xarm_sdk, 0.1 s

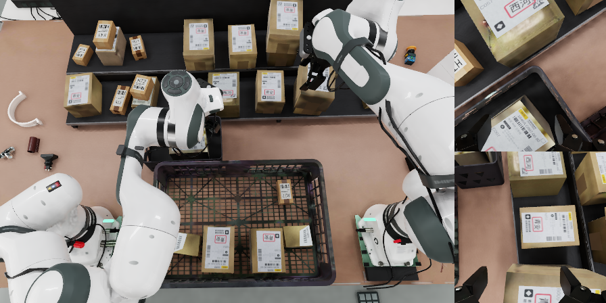R 441 -213 288, 5 29 -95, 99 -10 3, 89. L 328 118 182, 18 -9 -98, -54 -84 -2, 79. Camera -90 32 1040, 34 0 -94, -1 -100 -1
right.set_servo_cartesian([441.0, -213.3, 288.5, 178.4, -17.2, 84.9])
right.set_gripper_position(844)
left.set_servo_cartesian([328.4, 118.1, 182.3, -178.6, -11.7, -32.7])
left.set_gripper_position(755)

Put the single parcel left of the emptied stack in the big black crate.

right.set_servo_cartesian([524.4, -226.0, 311.8, 180.2, -18.4, 85.9])
right.set_gripper_position(850)
left.set_servo_cartesian([385.6, 144.4, 178.8, -180.3, -5.9, -17.0])
left.set_gripper_position(752)
